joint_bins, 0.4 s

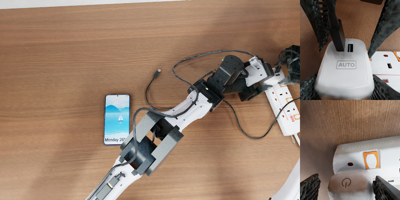R joints -23 133 111 -67 -17 71, 433 -382 54, 12 27 -96, -99 8 -10, 57. L joints -48 163 126 16 29 10, 422 -331 40, 20 -93 -30, -98 -21 0, 50. Camera 44 44 906, 35 -2 -93, -6 -100 0

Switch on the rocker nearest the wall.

128 128 128 128 128 128 161 128 131 126 127 127 128 102
